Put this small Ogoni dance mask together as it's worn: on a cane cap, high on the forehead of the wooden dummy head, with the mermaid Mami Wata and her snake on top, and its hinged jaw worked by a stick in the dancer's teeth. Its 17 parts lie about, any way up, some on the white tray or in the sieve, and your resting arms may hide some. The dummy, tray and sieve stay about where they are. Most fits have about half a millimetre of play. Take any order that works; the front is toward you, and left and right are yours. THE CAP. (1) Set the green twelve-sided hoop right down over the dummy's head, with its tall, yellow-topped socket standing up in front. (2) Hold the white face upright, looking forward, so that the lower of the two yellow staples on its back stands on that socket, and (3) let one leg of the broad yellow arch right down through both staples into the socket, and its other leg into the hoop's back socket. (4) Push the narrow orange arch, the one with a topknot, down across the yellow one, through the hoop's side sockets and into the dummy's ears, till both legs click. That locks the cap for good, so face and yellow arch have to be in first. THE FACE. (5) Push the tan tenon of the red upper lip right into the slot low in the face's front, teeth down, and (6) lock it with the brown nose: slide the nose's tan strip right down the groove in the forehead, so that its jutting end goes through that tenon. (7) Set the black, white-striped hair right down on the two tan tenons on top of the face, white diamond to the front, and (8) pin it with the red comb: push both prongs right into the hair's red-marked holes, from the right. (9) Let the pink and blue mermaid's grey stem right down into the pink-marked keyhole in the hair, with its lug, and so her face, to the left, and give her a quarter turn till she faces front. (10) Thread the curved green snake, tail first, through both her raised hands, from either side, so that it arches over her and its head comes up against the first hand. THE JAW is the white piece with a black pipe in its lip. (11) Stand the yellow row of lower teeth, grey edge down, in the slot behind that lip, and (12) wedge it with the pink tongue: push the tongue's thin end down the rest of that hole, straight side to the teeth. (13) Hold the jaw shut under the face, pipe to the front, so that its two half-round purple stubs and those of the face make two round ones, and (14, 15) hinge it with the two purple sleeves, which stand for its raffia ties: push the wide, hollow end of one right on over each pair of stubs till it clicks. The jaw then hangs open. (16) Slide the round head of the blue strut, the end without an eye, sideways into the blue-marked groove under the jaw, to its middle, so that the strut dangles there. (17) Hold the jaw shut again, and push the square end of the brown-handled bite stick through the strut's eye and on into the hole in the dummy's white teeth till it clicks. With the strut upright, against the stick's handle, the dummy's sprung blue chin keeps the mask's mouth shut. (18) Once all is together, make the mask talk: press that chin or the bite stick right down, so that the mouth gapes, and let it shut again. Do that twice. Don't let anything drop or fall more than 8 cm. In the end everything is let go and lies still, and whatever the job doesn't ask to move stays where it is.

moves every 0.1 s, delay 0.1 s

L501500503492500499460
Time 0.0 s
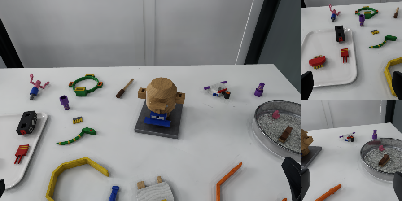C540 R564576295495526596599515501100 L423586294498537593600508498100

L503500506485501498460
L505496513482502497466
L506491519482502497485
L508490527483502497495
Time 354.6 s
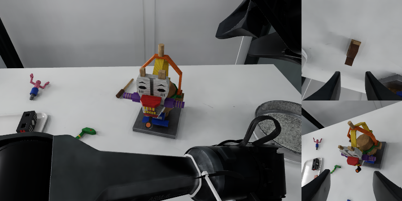C540 R527528314458555572584553509050 L541603321512578561402517498030

L504504503508511517500
L504504504509512518500
L502502503507509514500
L500501503504505509500
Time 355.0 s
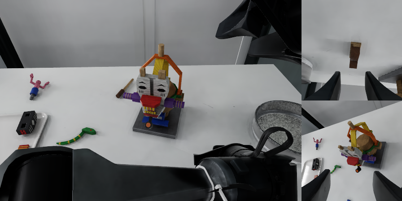C540 R527528314458555572584553509050 L543604321509576564401503510030

L498500503502502504500
L498499503502500503500
L498500503
L498500503
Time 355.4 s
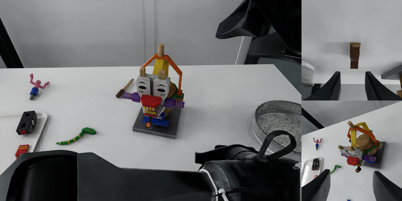C540 R527528314458555572584553509050 L543604322507575565401499513030

L498500502
hold
hold
hold
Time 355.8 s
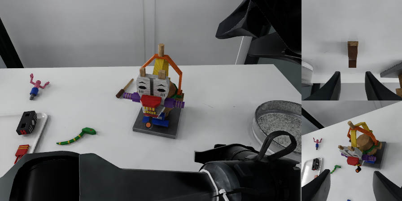C540 R527528314458555572584553509050 L543604322506575566401497513030

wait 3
L502506506
L503511512499501500500
L502513514
L501512514
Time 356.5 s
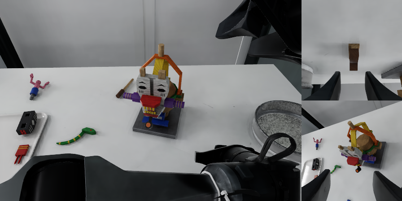C540 R527528314458555572584553509050 L543607324505575566401495513030

L502510513
L504509510
L504508509
L503507508
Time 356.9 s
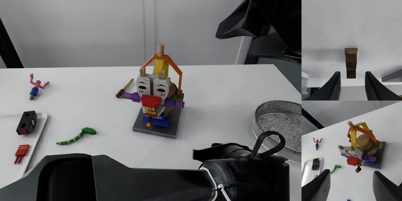C540 R527528314458555572584553509050 L543609327504575566401494513030

L502506508
L502505507
L503505507
L503504505
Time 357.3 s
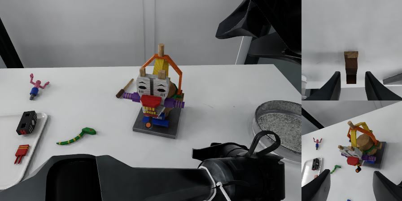C540 R527528314458555572584553509050 L543611329504575566401494513030

L502503504
L501502502
L501501502
L501501502
L501501502
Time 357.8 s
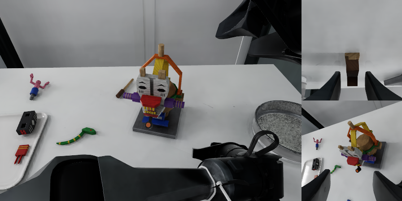C540 R527528314458555572584553509050 L544612329505575566401495513030

hold
hold
L500501500499499500480
L500500499500500500480
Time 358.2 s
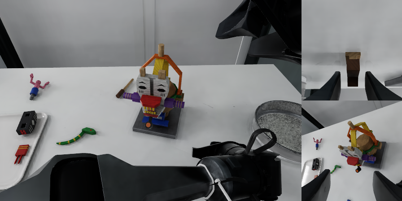C540 R527528314458555572584553509050 L544612330506575566401496513025

L500500500500500500490
hold
hold
hold
L499500500500500500487
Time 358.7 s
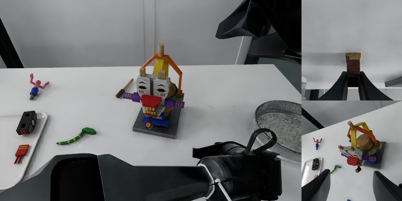C540 R527528314458555572584553509050 L544612330506575565401496513013

L500500500500500500487
L499500500500500500488
hold
hold
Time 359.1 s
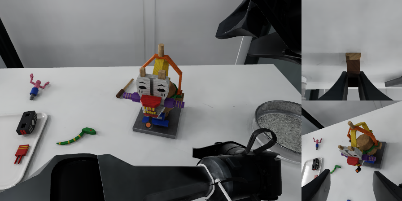C540 R527528314458555572584553509050 L544612330506575565401496513013

hold
hold
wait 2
L498490498500498498490
L496479497499496496490
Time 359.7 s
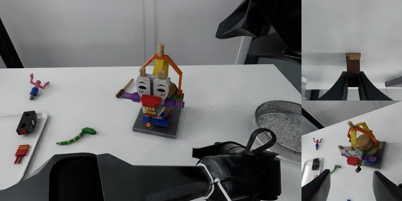C540 R527528314458555572584553509050 L544612330506576565401496513013

L491469493497492489490
L486462489496488484490
L480462487494485481490
L478465487494484480490
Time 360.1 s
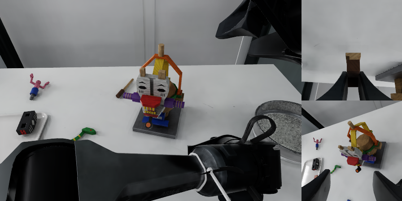C540 R527528314458555572584553509050 L538602327508577564400508502013

L477467488494484479490
L477469489494484479490
L477470491494484479490
L477471492494484479490
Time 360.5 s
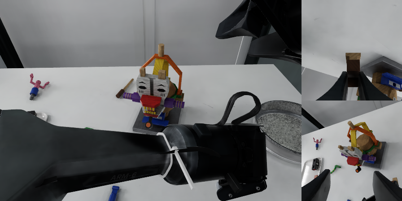C540 R527528314458555572584553509050 L530592323512578562405528483013

L477472493494484479490
L477472494494484479490
L479474496494484479490
L480474497495484479490
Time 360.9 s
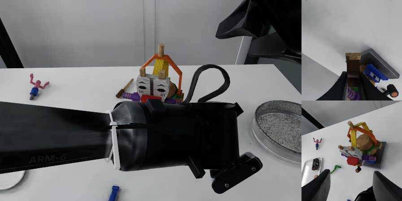C540 R527528314458555572584553509050 L521583321518578560418545465013

L481476498495484479490
L482476498495483479490
L483476500495483479490
L484477501495483479490
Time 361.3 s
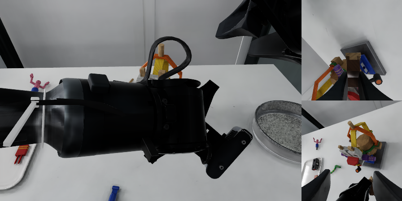C540 R527528314458555572584553509050 L514576320522576561437559450013

L485478502495484479490
L486478503495484479490
L487478504495484479490
L488478505495483479490
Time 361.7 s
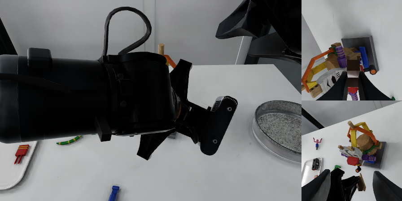C540 R527528314458555572584553509050 L509570321525574563457567439013

L489479506495483480490
L489480506495483480490
L490481507495483480490
L490480508496483480490
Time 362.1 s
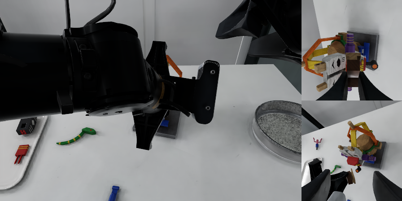C540 R527528314458555572584553509050 L505564323528571565484570430013

L492481509496483480490
L493481509496483479490
L494481510495483479490
L495479511495483479490
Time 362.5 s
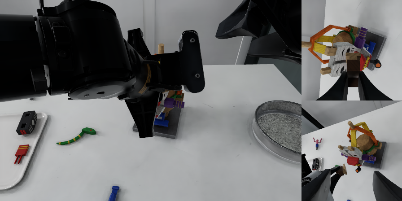C540 R527528314458555572584553509050 L501560326528568568514567427013

L497479512496483479490
L498479512496483479490
L498481512495482479490
L498482512495482479490
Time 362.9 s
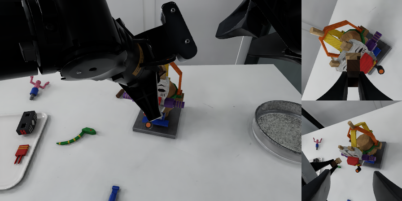C540 R527528314458555572584553509050 L500555330528565570538560429013

L499485512494482480490
L500488513494482480490
L501492513493482481490
L502494513493482481490
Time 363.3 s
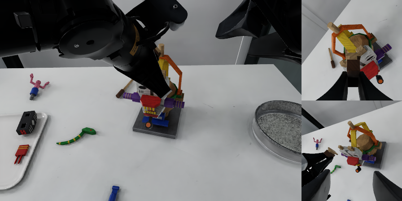C540 R527528314458555572584553509050 L499551334527563573562546437013

L503497512493482481490
L504498512493482481490
L505501511492482482490
L505503511492482482490
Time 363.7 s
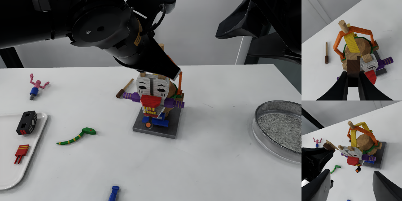C540 R527528314458555572584553509050 L500550338524563573583526450013

L506506510492482482490
L506508508492483483490
L506506506494488487490
L505505504496492491490
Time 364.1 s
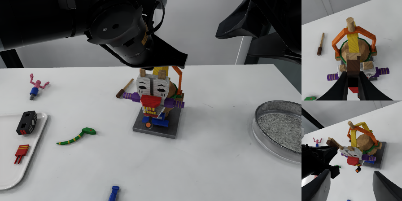C540 R527528314458555572584553509050 L501553341521565573593510464013

L504504503498496494490
L504505502498497495490
L505506502498497496490
L506509502498498496490
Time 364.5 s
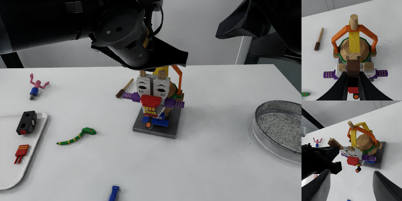C540 R527528314458555572584553509050 L501555342520566572595504470013

L506508502499498497490
L505505502
L505501502
L505499502
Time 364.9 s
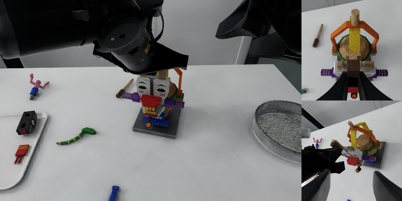C540 R527528314458555572584553509050 L501557342520567571596502472013

L505499502
L505499502
L504498501
L503497501
L502497501
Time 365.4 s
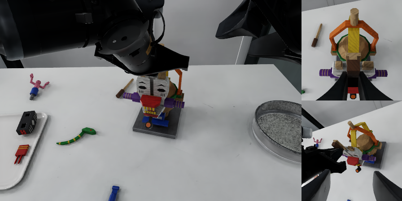C540 R527528314458555572584553509050 L502558342520567571596502472013

L501497501
L501498501
hold
hold
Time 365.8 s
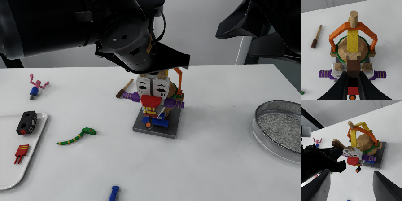C540 R527528314458555572584553509050 L502557342520567572596501472013

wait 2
L499503499501501499490
L499506497503501499490
L499507496503501499490
L498505497
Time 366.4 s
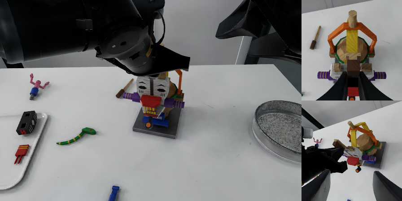C540 R527528314458555572584553509050 L502559342521565573596501471013

L499502497
L499500497
L498499497
L498499497
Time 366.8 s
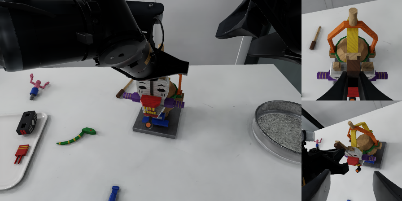C540 R527528314458555572584553509050 L502559342522564574596501471013

L498499497
L499500497
L500501498
hold
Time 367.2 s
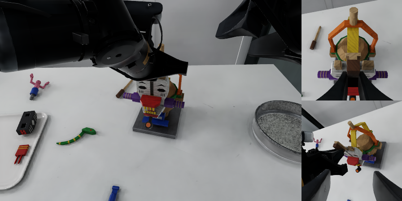C540 R527528314458555572584553509050 L502559342522564574596501471013

hold
L500502500
L500502500
L500503500
L500503500
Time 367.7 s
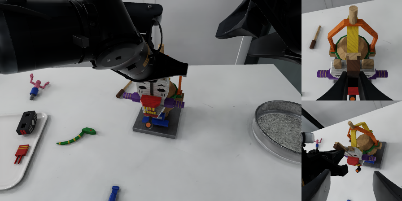C540 R527528314458555572584553509050 L502560342522564574596501471013

L500505500
L500507500
L500508501
L500509501
